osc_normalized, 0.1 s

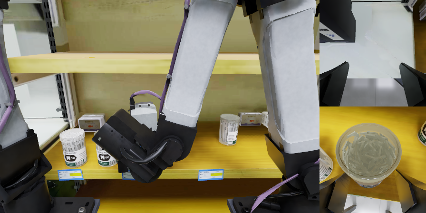R 188 49 20, 95 12 -29, 14 -99 6, 76. L 189 505 230, 83 0 -56, 0 -100 0, 87. Camera -247 5 298, 95 0 -30, 0 -100 -1

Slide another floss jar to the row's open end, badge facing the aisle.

[-0.062, -0.050, 0.001, -0.017, 0.007, 0.074, -0.75, 0.000, 0.000, 0.000, 0.000, 0.000, 0.000, -1.00]
